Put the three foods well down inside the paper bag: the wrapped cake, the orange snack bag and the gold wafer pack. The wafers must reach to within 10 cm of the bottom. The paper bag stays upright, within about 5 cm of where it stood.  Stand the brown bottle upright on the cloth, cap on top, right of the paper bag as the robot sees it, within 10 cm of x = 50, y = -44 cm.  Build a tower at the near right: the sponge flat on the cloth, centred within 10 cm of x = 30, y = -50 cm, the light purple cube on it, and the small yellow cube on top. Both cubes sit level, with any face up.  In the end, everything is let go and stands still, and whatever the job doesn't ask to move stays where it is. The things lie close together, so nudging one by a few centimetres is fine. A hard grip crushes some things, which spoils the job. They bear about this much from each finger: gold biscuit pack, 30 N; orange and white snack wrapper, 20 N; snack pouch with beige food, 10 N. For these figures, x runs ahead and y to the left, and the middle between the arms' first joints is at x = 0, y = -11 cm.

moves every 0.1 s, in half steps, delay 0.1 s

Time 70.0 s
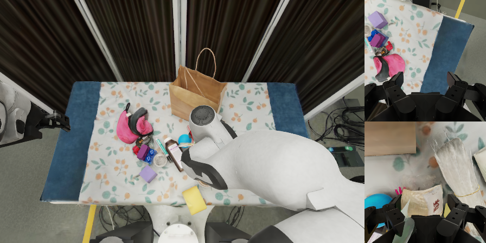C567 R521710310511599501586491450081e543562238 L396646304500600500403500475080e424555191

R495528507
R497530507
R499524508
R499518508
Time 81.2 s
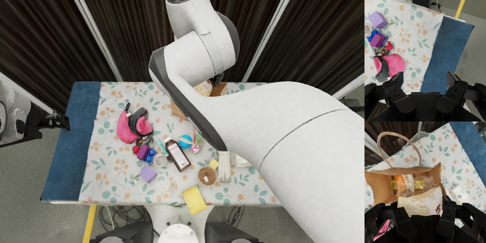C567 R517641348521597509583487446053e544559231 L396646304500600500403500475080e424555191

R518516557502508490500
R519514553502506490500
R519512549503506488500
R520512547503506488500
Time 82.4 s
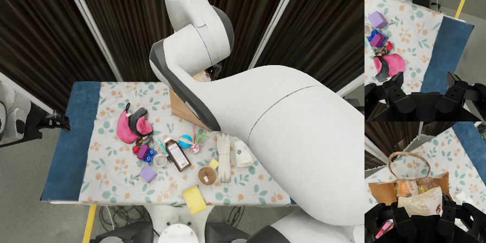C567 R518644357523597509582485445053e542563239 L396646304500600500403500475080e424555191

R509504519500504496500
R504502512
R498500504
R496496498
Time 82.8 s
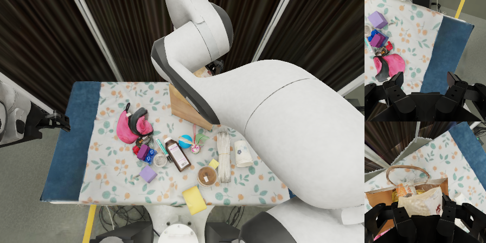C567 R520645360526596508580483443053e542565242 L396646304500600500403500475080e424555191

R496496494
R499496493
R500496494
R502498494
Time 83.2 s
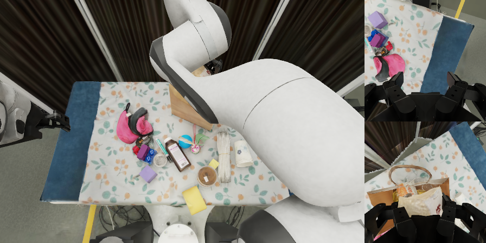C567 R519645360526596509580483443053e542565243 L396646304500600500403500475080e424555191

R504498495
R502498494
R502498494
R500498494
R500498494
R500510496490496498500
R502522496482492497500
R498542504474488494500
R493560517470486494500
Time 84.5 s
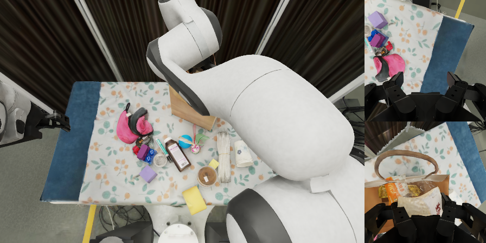C567 R520655357534594495581468451053e539570250 L396646304500600500403500475080e424555191

R496594520501500492500
R495574517502500494500
R495588511509502495500
R498604506513506495500
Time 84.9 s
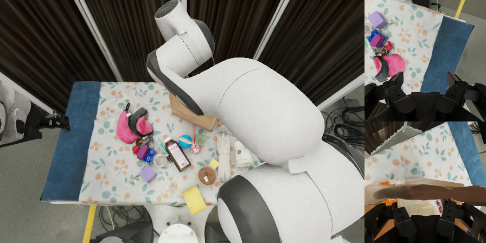C567 R521663359539592495580464452053e537574254 L396646304500600500403500475080e424555191

R497596503510506496500
R497608497509506499500
R499614491508508501500
R500624489509510504500
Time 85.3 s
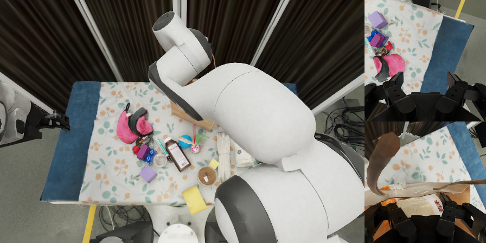C567 R521669360542591500578464449053e537574254 L396646304500600500403500475080e424555191

R497618486507510505500
R500598489504506506500
R501568498503504508500
R500546504503502508500
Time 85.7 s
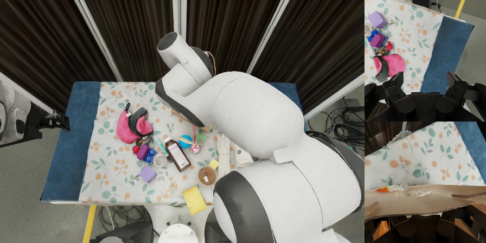C567 R522683358541591500576466445053e537575256 L396646304500600500403500475080e424555191

R500536504503502508500
R498536504503504510500
R497538501501504509500
R499540502501504509500
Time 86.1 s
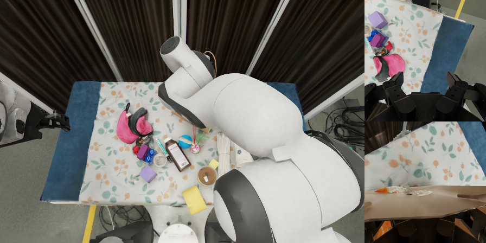C567 R522686358540592501576468444053e537576256 L396646304500600500403500475080e424555191

R499542502500504511500
R497540503500504511500
R497536503501504509500
R494532504501504509500
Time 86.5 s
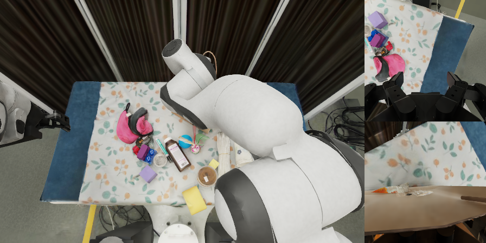C567 R523688357539592501576468444053e537576256 L396646304500600500403500475080e424555191

R493528506501504509500
R493526506501502509500
R493526506501502509500
R493526506501502509500
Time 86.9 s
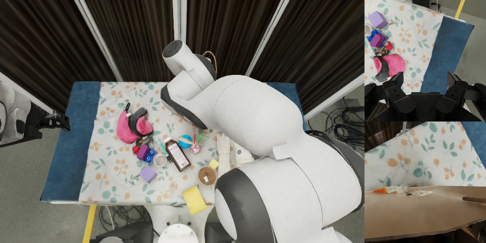C567 R523688357539592501576469443053e537576257 L396646304500600500403500475080e424555191

R494524504499502508500
R494520504498504506500
R495512502
R493504501
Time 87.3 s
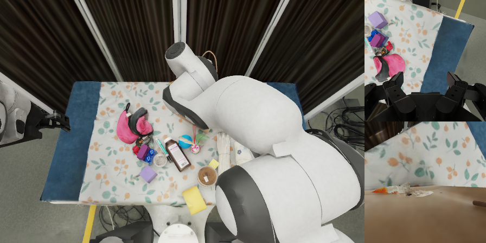C567 R523691357537593501576471443053e538576257 L396646304500600500403500475080e424555191

R492496503
R491492505
R494492504
R497492503
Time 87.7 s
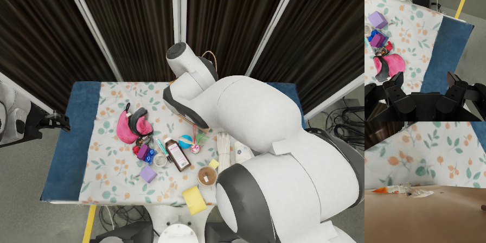C567 R523692357535594501577472442053e538577258 L396646304500600500403500475080e424555191

R500496500
R503498499
hold
hold
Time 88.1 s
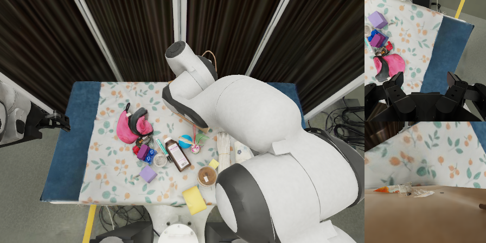C567 R522692358535594501576472442053e538577258 L396646304500600500403500475080e424555191

hold
hold
R501500498500498500523
R501500498500498500523
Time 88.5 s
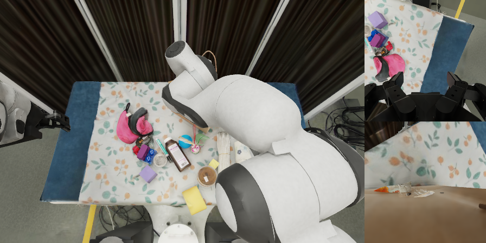C567 R522691358536593500576471442054e538577258 L396646304500600500403500475080e424555191

R501500498500498500522
R501500498500498500510
hold
hold
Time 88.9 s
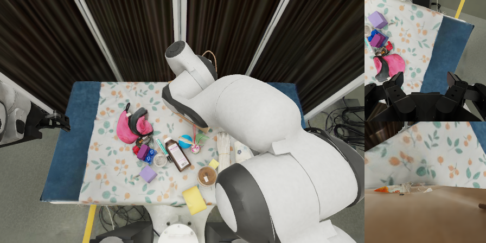C567 R522691358536593500576471442076e538577258 L396646304500600500403500475080e424555191

hold
hold
hold
hold
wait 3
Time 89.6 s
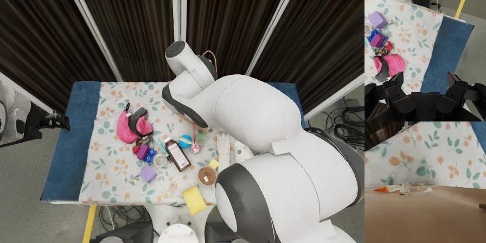C567 R522692358536593500577471443076e538577258 L396646304500600500403500475080e424555191

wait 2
R492460494497500507500
R483422489492500514500
R474384485491502518500
R475354483492502520500
R473344480494502519500
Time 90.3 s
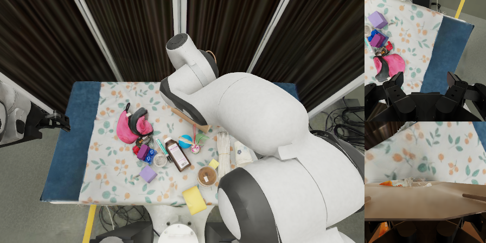C567 R519684357530595498578474444076e539574255 L396646304500600500403500475080e424555191

R475348477495502517500
R478356476498502514500
R478364476502502512500
R476406453499496508500
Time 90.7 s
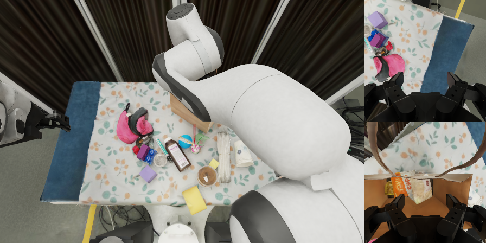C567 R515662354522598497580480444076e541568247 L396646304500600500403500475080e424555191

R475444429493490506500
R475476410490486504500
R476496395483478504500
R477502387480470502500
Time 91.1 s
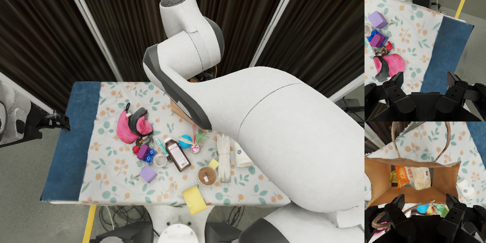C567 R510652347519598496584482449076e541564240 L396646304500600500403500475080e424555191

R487500410484476502500
R486502412481472503500
R485508410481468503500
R489508426484474502500
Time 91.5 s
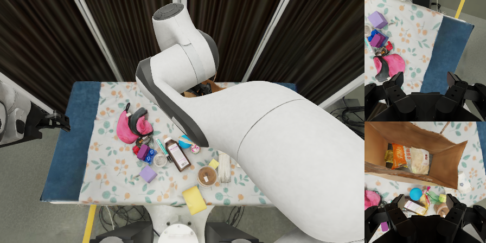C567 R506654335518598490591479464076e541561235 L396646304500600500403500475080e424555191

R488518424482472501500
R486528419480470502500
R489522433484476502500
R489532433484472502500
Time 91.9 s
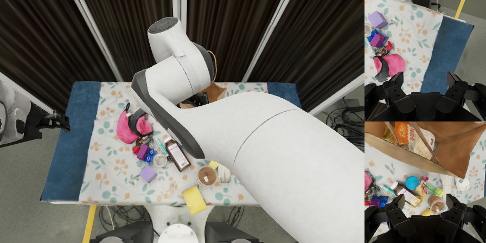C567 R504659326519597484596478481076e541560232 L396646304500600500403500475080e424555191

R487540432481468503500
R491532444486474503500
R488544445483472504500
R487554447483468504500
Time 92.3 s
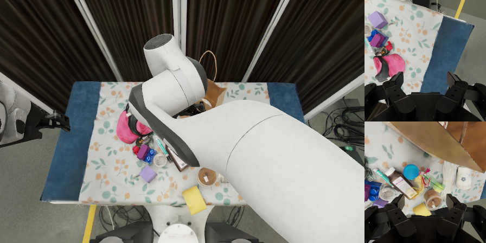C567 R502665317521595478597478498076e540560232 L396646304500600500403500475080e424555191

R488546461487474505500
R484558461485472505500
R479568461481468505500
R482558471485474505500
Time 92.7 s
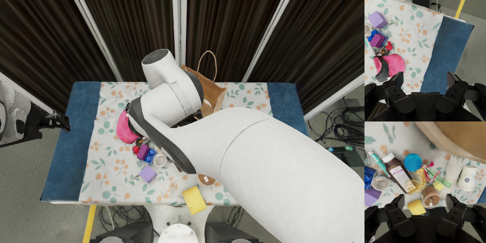C567 R501672310524594474597480515076e540560232 L396646304500600500403500475080e424555191

R478568469483472504500
R480574466481468503500
R483558473486474503500
R484566472484470502500
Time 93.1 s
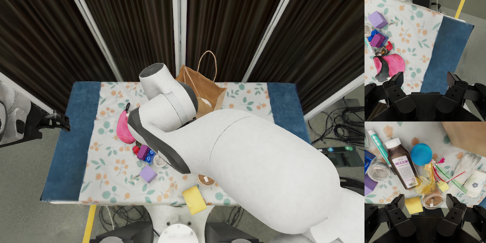C567 R499681304525592469594484531076e538562236 L396646304500600500403500475080e424555191

R485566472484468502500
R488560478487470501500
R491558481492476499500
R493552486496482498500
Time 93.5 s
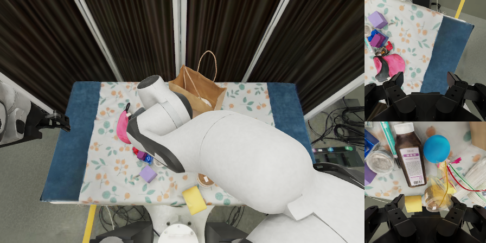C567 R497690299527589465589490544076e536564240 L396646304500600500403500475080e424555191

R494546489499486497500
R496538490499488497500
R497532492499490497500
R497528497501490498500
